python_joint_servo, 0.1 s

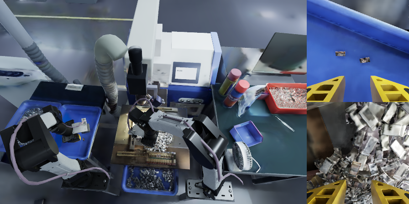R joints 54 111 74 -54 1 -24, 202 -1 74, -1 -1 -100, 98 -21 0, 27. L joints 36 91 41 -38 14 105, 217 392 47, 18 -15 -97, -92 -37 -11, 27. Camera -85 -30 872, 55 3 -84, 7 -100 1
right.servo_j([0.942, 1.941, 1.298, -0.946, 0.009, -0.412])
right.gripper.move(0.027)
left.servo_j([0.620, 1.580, 0.718, -0.658, 0.236, 1.825])
left.gripper.move(0.027)

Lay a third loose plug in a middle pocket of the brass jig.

right.servo_j([0.937, 1.944, 1.298, -0.947, 0.004, -0.416])
right.gripper.move(0.011)
left.servo_j([0.573, 1.525, 0.721, -0.720, 0.248, 1.799])
left.gripper.move(0.026)
